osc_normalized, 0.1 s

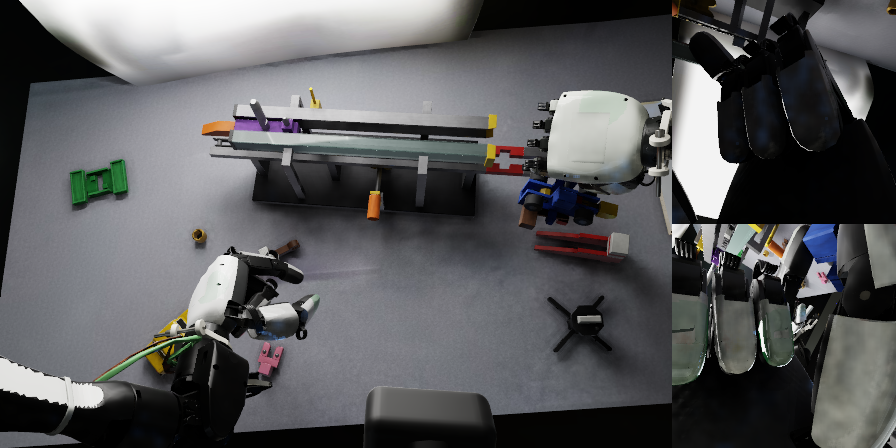R 414 -167 178, -44 16 -88, -24 -97 -6, 21, tips 48 96 68, 50 51 73, 23 76 8, 36 74 -7, 49 74 -22. L 263 149 145, 52 -82 -24, 76 57 -32, 26, tips 27 -105 64, 26 -54 66, 13 -81 2, 28 -79 -10, 44 -78 -23. Camera 142 22 852, 28 12 -95, 7 -99 -11

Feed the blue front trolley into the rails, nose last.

[0.053, 0.005, -0.004, -0.033, -0.026, 0.041, 1.00, 0.000, 0.000, 0.000, 0.000, 0.000, 0.000, 0.000, 0.000, 0.000, 0.000, 0.000, 0.000, 0.000, 0.000, 0.000, 0.000, 0.000, 0.000, 0.000, 0.000, 0.000, 0.36, 0.000, 0.000, 0.000, 0.000, 0.000, 0.000, 0.000, 0.000, 0.000, 0.000, 0.000, 0.000, 0.000, 0.000, 0.000]
